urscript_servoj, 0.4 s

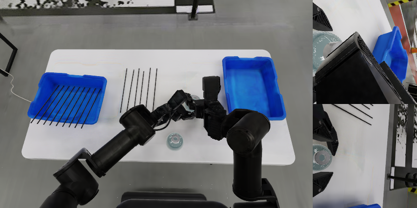R joints -11 -7 5 -126 -50 85 -41, 501 -135 127, 70 9 -71, 12 -99 -1, 59. L joints -30 12 -52 -78 21 25 -12, 516 -146 21, 49 -72 -50, -82 -57 0, 80. Camera 151 -1 856, 39 4 -92, 3 -100 -3
servoj([-0.1962, -0.1160, 0.0814, -2.2014, -0.8737, 1.4869, -0.7236]) # right
rq_move(108) # right
servoj([-0.5321, 0.2065, -0.9051, -1.3640, 0.3706, 0.4433, -0.2020]) # left
rq_move(57) # left

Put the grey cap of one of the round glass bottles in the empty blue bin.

servoj([-0.1856, -0.2443, 0.1920, -2.0930, -0.8910, 1.2773, -0.6931]) # right
rq_move(127) # right
servoj([-0.5321, 0.2065, -0.9055, -1.3640, 0.3710, 0.4431, -0.2012]) # left
rq_move(107) # left
